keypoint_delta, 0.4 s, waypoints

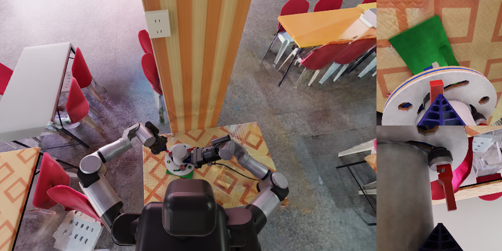R -42 977 291, -76 64 -6, -3 -14 -99, 0. L -166 1032 391, 23 97 10, 55 -22 81, 0. Camera 1314, -2 88 48, 100 2 0

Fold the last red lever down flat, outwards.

R492514497501499500501500500 L499500500502499501502500500
